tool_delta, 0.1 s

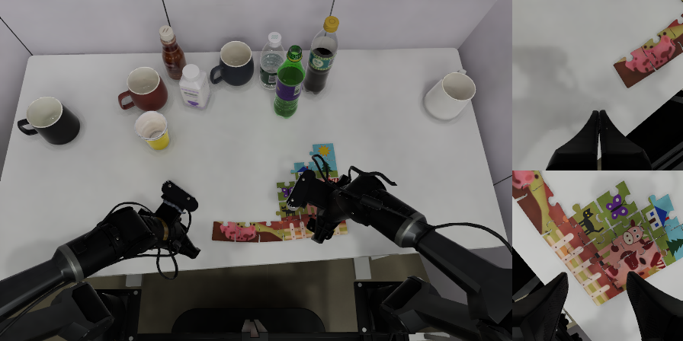R 153 774 195, -12 99 13, 46 -6 89, 62. L -144 782 151, 20 96 18, 81 -6 -58, 0. Camera 848, 2 94 35, 100 -2 0

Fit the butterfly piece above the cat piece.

R497504488496505506499 L504494484501502493500
